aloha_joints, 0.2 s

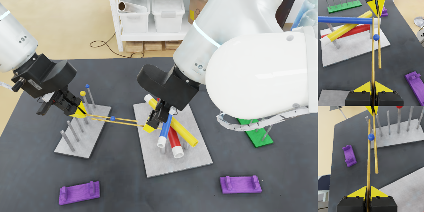R joints 37 -45 -3 109 -4 49 -31, 502 44 150, -15 52 -84, 94 -20 -29, 3. L joints 18 -24 -15 104 28 29 86, 549 221 151, -9 -48 -87, -98 19 -1, 4. Camera 183 23 592, 66 -1 -75, -2 -100 -1
[0.322, -0.415, -0.268, 1.822, 0.481, 0.509, 1.507, 0.04, 0.642, -0.791, -0.058, 1.909, -0.078, 0.859, -0.543, 0.04]

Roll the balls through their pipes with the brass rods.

[0.312, -0.423, -0.271, 1.831, 0.487, 0.516, 1.497, 0.00, 0.640, -0.773, -0.063, 1.930, -0.080, 0.863, -0.546, 0.00]
